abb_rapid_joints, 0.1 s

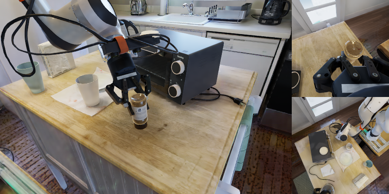R joints -15 11 -9 -140 -59 127 -37, 346 -312 99, -34 -62 -71, -87 49 -1, 43. Camera 14 -558 405, 70 46 -54, 53 -85 -4
MoveAbsJ [-15.1,11.1,-9.1,-140.0,-59.5,127.0,-36.6], vmax, fine, tool0;
g_MoveTo 42.6;

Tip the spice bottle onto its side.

MoveAbsJ [-15.1,9.5,-8.6,-140.8,-58.2,125.7,-38.0], vmax, fine, tool0;
g_MoveTo 22.4;
